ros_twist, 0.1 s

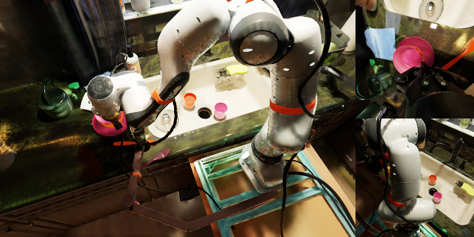R 280 583 72, 31 11 -94, -88 -34 -33, 4. Camera -244 431 825, 52 -13 -84, -25 -97 0

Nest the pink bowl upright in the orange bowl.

twist: {linear: {x: -0.001, y: 0.002, z: 0.004}, angular: {x: 0.00, y: 0.00, z: 0.00}}
gripper: {position: 0.000}
